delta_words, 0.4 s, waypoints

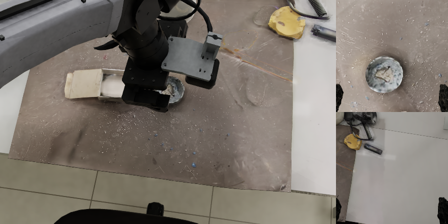R 354 408 282, -1 88 48, 100 1 1, 94. L -14 652 296, 24 97 -7, -23 -1 -97, 93. Camera 715, -2 94 35, 100 2 0

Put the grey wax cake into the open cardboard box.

R right 0 L down 8 away 5 ccw 23 open 1
